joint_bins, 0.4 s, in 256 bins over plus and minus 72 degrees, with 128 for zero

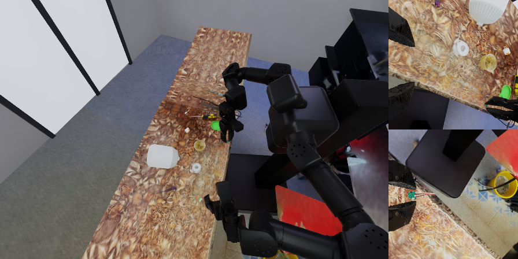R joints -64 -39 77 -143 4 67 79, 254 -10 14, -17 28 -95, 85 53 1, 22. L joints -49 110 -49 -120 52 17 -63, 341 353 134, 15 -55 -82, -97 -26 0, 63. Camera 430 531 984, 4 -53 -85, -100 -7 0

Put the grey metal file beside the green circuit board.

121 126 118 124 121 131 139 62 128 128 128 128 128 128 128 172
